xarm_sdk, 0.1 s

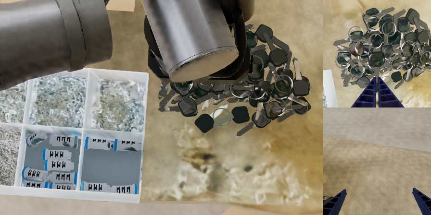R 542 -318 146, 80 21 -57, 26 -96 1, 103. L 423 -88 55, 14 -21 -97, -2 -98 21, 6. Camera 151 7 854, 27 -4 -96, 5 -100 6
right.set_servo_cartesian([541.7, -317.8, 146.1, 178.6, -55.5, 16.5])
right.set_gripper_position(850)
left.set_servo_cartesian([422.7, -88.1, 55.2, 167.7, -7.9, 0.5])
left.set_gripper_position(46)

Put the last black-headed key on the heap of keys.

left.set_servo_cartesian([429.2, -91.3, 36.2, 167.8, -7.8, 1.0])
left.set_gripper_position(150)
